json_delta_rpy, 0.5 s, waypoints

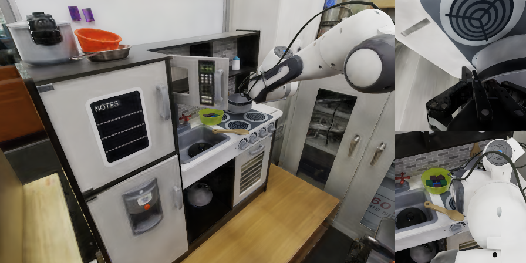R 814 -416 70, 57 -34 -75, 50 86 -1, 8. Camera 234 444 468, 66 -57 -50, -67 -74 -4

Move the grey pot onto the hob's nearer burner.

{"arm": {"position": {"x": -41.7, "y": -25.9, "z": 1.7}, "rotation": {"roll": 0.4, "pitch": -0.4, "yaw": 15.0}, "grip": 0.00}}
